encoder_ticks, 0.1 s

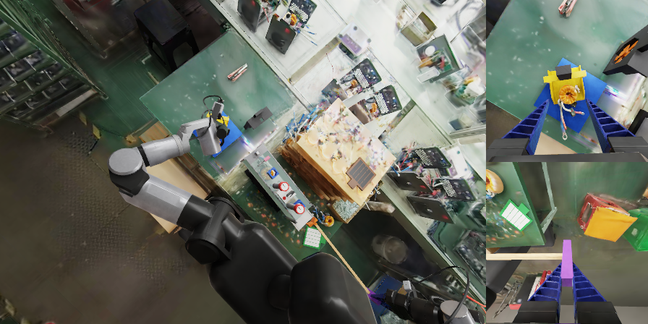R joints 85 -123 -72 -66 -117 91 -102, 238 -557 249, -26 5 -96, -9 -100 -3, 18. L joints 39 77 23 -127 50 58 31, 269 496 141, 40 23 -89, 50 -86 0, 75. Camera 75 312 1058, 18 -4 -98, 71 -68 16
3018,648,1232,1297,717,3084,892,18,2497,2921,2304,608,2620,2713,2402,75

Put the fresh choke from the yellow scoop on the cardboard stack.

3022,649,1236,1280,728,3074,901,0,2497,2922,2304,608,2620,2713,2402,76
